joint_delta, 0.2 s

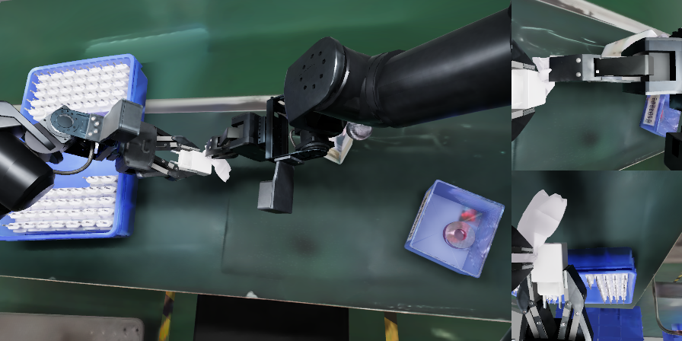R joints 80 -144 -38 -106 22 -14 -20, 357 -3 179, 0 87 -50, 0 50 87, 9. L joints -23 46 -44 -131 11 54 -54, 336 47 177, 1 -67 -74, -100 -1 0, 36. Camera 160 -194 715, 28 20 -94, 5 -98 -19

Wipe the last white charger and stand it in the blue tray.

R500502498496499507501491 L500500500500500500500464
